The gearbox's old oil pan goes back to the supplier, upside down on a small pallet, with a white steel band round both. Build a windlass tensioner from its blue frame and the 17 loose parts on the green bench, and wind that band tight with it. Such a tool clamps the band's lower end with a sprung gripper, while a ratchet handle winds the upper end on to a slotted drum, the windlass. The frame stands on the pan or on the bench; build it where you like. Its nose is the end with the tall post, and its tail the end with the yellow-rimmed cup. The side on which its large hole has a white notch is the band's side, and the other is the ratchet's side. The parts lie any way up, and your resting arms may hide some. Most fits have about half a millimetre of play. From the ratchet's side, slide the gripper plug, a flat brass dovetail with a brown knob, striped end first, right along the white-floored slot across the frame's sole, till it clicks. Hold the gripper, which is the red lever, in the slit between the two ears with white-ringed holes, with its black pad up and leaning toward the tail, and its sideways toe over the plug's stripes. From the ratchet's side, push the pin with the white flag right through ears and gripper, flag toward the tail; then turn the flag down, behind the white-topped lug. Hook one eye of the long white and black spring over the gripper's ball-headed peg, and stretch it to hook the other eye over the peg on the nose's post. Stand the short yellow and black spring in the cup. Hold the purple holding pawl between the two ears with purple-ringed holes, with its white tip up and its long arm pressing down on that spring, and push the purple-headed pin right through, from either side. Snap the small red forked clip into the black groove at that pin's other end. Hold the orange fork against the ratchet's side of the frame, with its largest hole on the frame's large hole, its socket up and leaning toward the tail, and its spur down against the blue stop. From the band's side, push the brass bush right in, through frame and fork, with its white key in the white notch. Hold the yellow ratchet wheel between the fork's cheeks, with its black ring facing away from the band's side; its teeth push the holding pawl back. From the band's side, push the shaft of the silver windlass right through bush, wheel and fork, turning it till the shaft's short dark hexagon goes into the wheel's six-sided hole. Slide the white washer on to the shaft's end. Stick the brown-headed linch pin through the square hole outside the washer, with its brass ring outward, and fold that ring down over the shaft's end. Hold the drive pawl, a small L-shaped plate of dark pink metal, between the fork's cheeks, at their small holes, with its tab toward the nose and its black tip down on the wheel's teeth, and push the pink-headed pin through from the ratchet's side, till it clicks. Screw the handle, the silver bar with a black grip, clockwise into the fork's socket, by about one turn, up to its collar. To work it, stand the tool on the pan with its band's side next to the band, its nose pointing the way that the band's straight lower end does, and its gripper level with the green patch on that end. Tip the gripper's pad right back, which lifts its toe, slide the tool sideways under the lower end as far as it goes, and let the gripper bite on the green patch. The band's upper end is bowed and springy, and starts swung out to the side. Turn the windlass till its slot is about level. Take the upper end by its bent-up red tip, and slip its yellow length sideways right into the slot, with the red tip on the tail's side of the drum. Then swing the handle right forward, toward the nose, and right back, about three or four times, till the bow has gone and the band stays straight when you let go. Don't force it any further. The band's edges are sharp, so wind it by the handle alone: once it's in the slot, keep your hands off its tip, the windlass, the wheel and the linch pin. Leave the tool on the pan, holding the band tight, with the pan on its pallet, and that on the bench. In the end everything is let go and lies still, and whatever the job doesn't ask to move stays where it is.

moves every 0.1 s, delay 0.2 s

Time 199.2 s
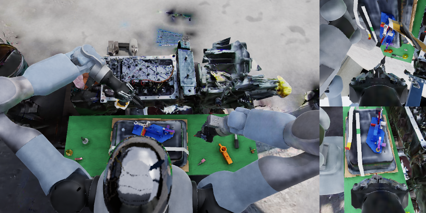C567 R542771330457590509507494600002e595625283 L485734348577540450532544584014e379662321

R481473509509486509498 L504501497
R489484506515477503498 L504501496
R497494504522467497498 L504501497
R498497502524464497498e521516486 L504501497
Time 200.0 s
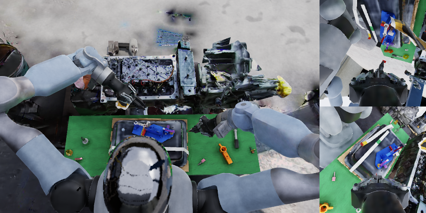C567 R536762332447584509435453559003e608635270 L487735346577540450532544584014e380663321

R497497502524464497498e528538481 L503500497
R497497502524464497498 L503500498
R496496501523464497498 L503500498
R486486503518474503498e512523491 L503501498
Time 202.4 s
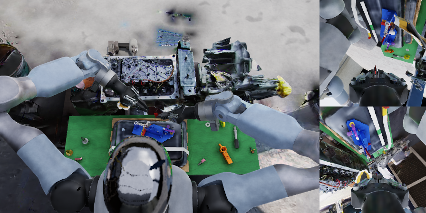C567 R498741341414551508467457416003e618655281 L490737344577540450532544584014e380663322

R494502499
R494502499 L500501500
R494502499 L500501500
R496501498
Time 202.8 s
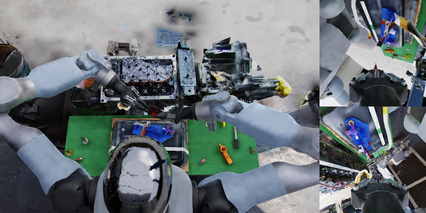C567 R496742341414551508467457416003e617655284 L490737344577540450532544584014e380664322

R498500498
R498499498
R498499498
R498499498
R499499499
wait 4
L504501497
L507503496
L508503494
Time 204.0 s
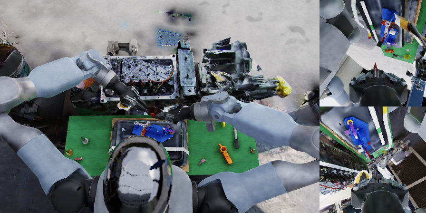C567 R495742341414550507467457416003e617655285 L491737344577540450532544584014e380664322

L506502496
L505501496
L506501496
L505501496
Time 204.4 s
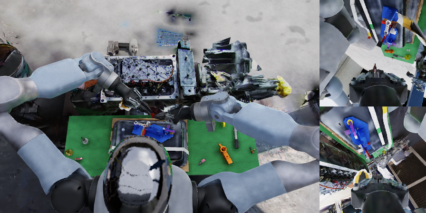C567 R495742341414550507468457416003e617655285 L493738343577540450531544584014e381664323

L505501496
L505501497
L504500497
L502500499
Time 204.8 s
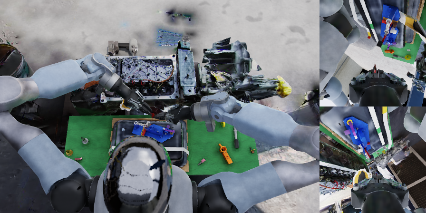C567 R495742341414550507468457416003e617655285 L495739342577540450531544584014e381664323

L501499499500500499486
L501499500500500499486
L501499500500500500493
hold
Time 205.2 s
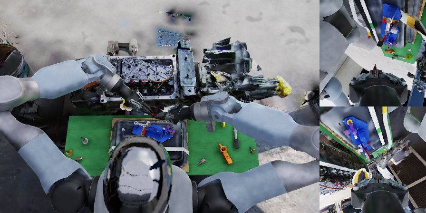C567 R495742341414550507467457416003e617655285 L495739341577540450532544584002e381664324

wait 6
R500500499501500500514
R500500499501500500510
R499500499500500500508
hold
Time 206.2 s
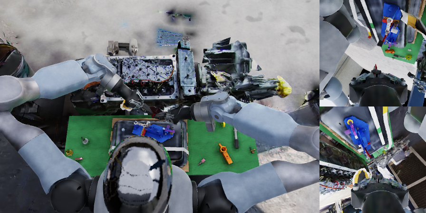C567 R494742340414550507468457415011e617655285 L495739341577540450532544584002e381664324

R501501501
R501501502
R501501502
R501501501
R501501501
R501501502
R501501502
R502501501
R502501501
R501501502
R501502502
R501502501
R502501502
R502501502
R501501502
R502501502
R502501502
R502501502
R502501502
R501501502
R501501502
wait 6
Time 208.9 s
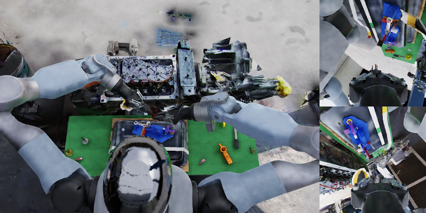C567 R494742341414550508468457415012e618655283 L495739341577540450532544584002e381664324

hold
R508496499
R515492498
R517491502499504502500
R517493504497507503500
R512501505494511505500
R507506507492514506500
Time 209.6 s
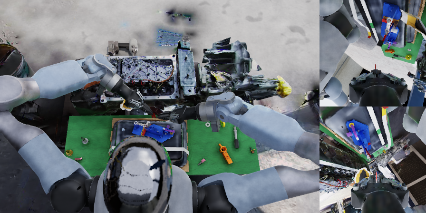C567 R501740341414549511464455418012e621658277 L495739341577540450532544584002e381664324

R507512506491516505500
R508514506491516504500
R508516504491515504500
R509518505490515503500
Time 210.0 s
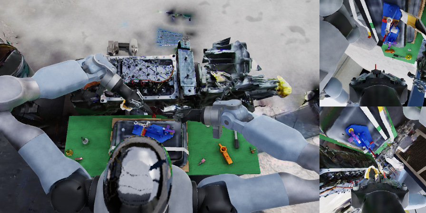C567 R505744346415546525450443435012e625665270 L495739341577540450532544584002e381664324

R510521504490516502506
R511523503490516502506e506519487
R512525500490515502500
R513527499490515501500
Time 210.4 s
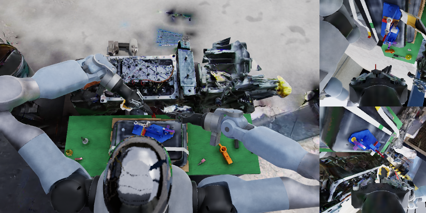C567 R510753349421548538439434457016e627671266 L495739341577540450532544584002e381664324

R507516498493509500500
R505513497494506500500
R507515498495507500500
R508517497495508500500
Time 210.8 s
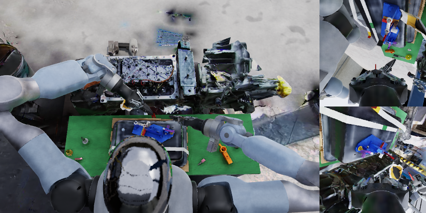C567 R515761349428553544433430474017e628676263 L495739341577540450532544584002e381664324

R505513497495507500500
R499509500497503500500
R494506501
R495506502499501500500
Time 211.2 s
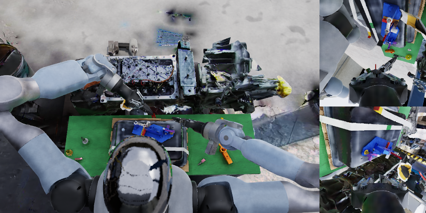C567 R517767349432557547431430485017e628676264 L495739341577540450532544584002e381664324

R497505502
R497504502
R497503503
R497503503
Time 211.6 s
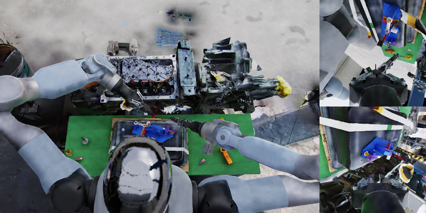C567 R516769350433557547430430486017e627673270 L495739341577540450532544584002e381664324

R497503503
R498502502
hold
hold
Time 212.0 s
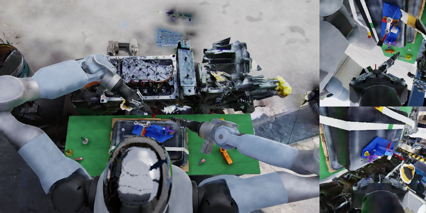C567 R515770350433557547430430486017e626672274 L495739341577540450532544584002e381664324

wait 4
L495499503501500500499
L490497506502500501499
L495504504508501506499
L503511499513501510499
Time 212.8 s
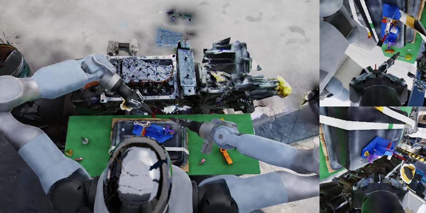C567 R515770351433557547431429486017e626672274 L494738342577541451532543585002e381663323

L511514489515502511499
L514517485514503511499
L518519481514504511499
L521521480514503511499
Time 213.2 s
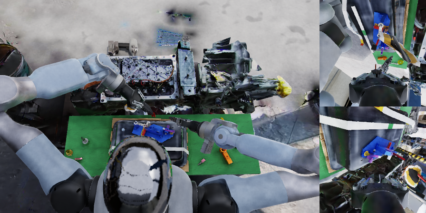C567 R515770351433557547431429486017e626672274 L497745342569561461526529592002e384656322

L522522478513504511499
L521524478513505511499
L513515485508504507499
L512516485507503508499
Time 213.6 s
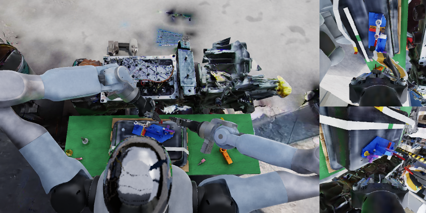C567 R515770351433557547431429486017e626672274 L506754337556578473526515596002e393649324

L515523490511502510499
L512517485507504507499
L507516489506504507499
L506519495507502508499
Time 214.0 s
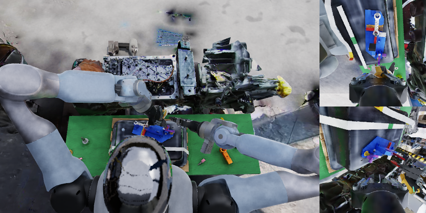C567 R515770351433557547431429486017e626672274 L511761332546586480528507596002e404645329

L508518490506503507499
L505514493504502505499
L501511496502502503499
L498510499
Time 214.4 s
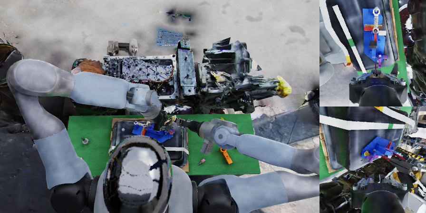C567 R515770351433557547431429486017e626672274 L513768332538592488530501595002e413643332

L497510501
L498509501
L498509501
L498509502501500501499
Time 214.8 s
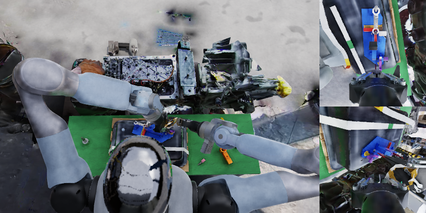C567 R515770351433557547431429486017e626672274 L513771332537592488531500595002e415644333

L497509502
L498505500
L498503499
Le498504502
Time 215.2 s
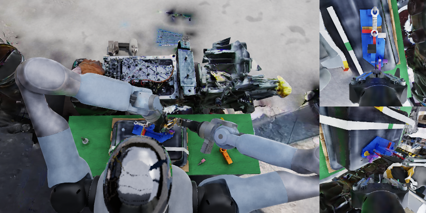C567 R515770351433557547431429486017e626672274 L512773333536593489531500595002e416646334

hold
hold
hold
hold
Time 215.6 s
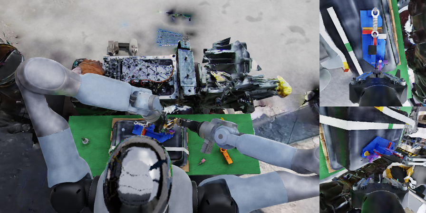C567 R515770351433557547431429486017e626672274 L512774333536593489531500595002e416646334

L499502500
L499505500499501501499
L499505501
L499505501
L499504501
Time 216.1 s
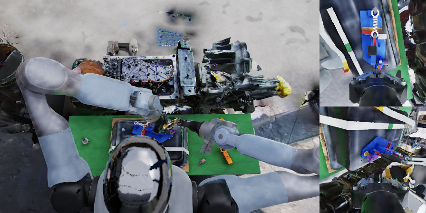C567 R515770351433557547431429486017e626672274 L512775333535593488531501595002e416647335

L500503502
L500503502e497507503
L499504501e496507503
L500504500
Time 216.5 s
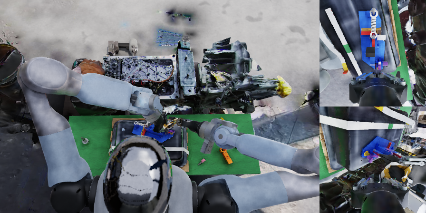C567 R515770351433557547431429486017e626672274 L512776333535593488532501595002e416648335

L500503501
L499503501
L499504501
L499505500
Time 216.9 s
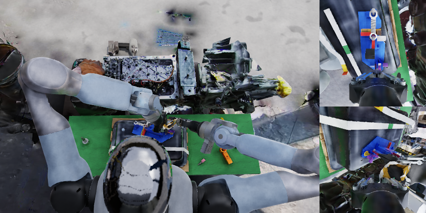C567 R515770351433557547431429486017e626672274 L511777333535593488532501595002e415650336

L500505500
L500504500
L500504500
L500503500
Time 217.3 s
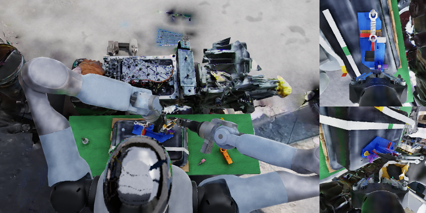C567 R515770351433557547431429486017e626672274 L511778334535593488531501595002e415650337

L500502500
L500500500
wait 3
L500500500500500500514
L500500500500500500509
L500500500500500500506
L500501503
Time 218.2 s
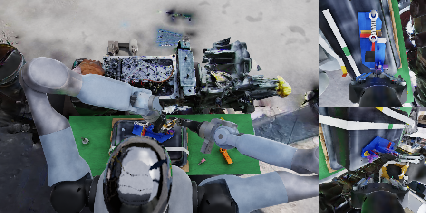C567 R515770351433557547431429486017e626672274 L511778333535593487532502595008e415651337

L500501503
L500501503
L500501503
L500501503
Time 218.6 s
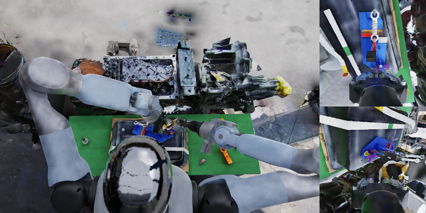C567 R515770351433557547431429486017e626673274 L511778333535593487532502595009e415650336

L500501503
L500501503
L500501503
L500501503
L500501503
L500501503
R508500503497505501517 L497492504
R517500507494509501517 L494484506
R519499508494509502512 L490473507501498501500
R518498508495508502500 L488468508501497502500
R513499505497506501500 L492475506501497502500
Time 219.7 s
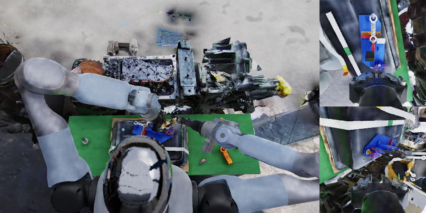C567 R520770353436559549431428497033e627674270 L508773335534593488530502595009e413647334

R513499505497506501500 L491476510501492505525e503474482
R516500504495507502500 L488473511500487508525e511466477
R512499503497505501500 L491478513502491506518
R513499504496506502500 L489480514502489506505
